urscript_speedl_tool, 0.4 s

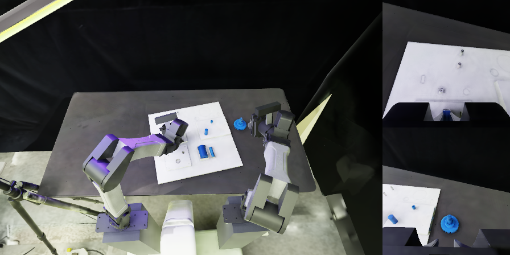R 251 786 538, -29 42 86, 95 0 32, 26. L -95 890 541, -9 63 77, 97 -13 22, 9. Camera 926, -1 83 56, 100 2 0

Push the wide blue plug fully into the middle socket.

speedl(in_tool([0.000, 0.000, 0.000, 0.00, 0.00, 0.00]), a=5) # right
rq_move(164) # right
speedl(in_tool([0.000, 0.000, 0.000, -0.01, 0.00, -0.01]), a=5) # left
rq_move(255) # left
